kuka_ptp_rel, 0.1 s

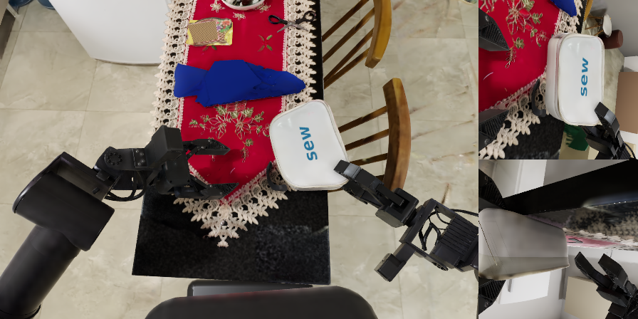R joints 19 -22 -26 -107 77 -69 -8, 361 -179 33, 62 78 -10, -4 16 99, 74. L joints -4 41 -16 -135 14 49 -51, 363 44 37, 20 -79 -58, -97 -25 0, 74. Camera 150 0 700, 33 4 -94, 1 -100 -3

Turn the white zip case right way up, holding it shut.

R: PTP_REL {A1 0.02, A2 0.01, A3 -0.01, A4 -0.17, A5 -0.04, A6 0.00, A7 -0.08}
R: GRIP(32.9)
L: GRIP(73.8)
